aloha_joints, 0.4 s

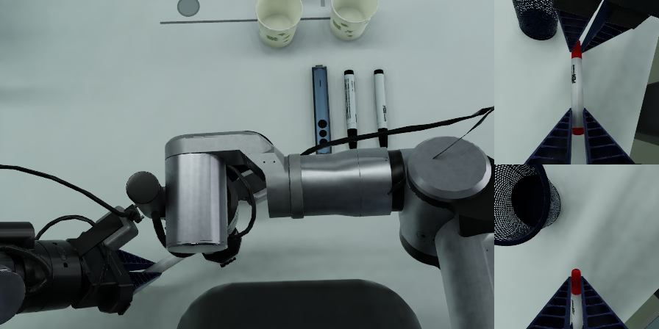R joints -76 -16 75 -90 -65 86 61, 272 53 84, 3 -6 -100, -87 -50 0, 15. L joints 6 55 -18 -121 78 56 123, 224 138 81, 12 -68 -72, -82 -48 31, 16. Camera 114 6 1129, 24 -1 -97, -3 -100 0
[0.102, 0.956, -0.321, -2.112, 1.362, 0.972, 2.150, 0.15, -1.330, -0.278, 1.314, -1.574, -1.129, 1.497, 1.061, 0.14]

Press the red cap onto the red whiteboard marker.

[0.104, 0.959, -0.320, -2.115, 1.362, 0.974, 2.150, 0.00, -1.336, -0.285, 1.307, -1.587, -1.138, 1.506, 1.065, 0.39]
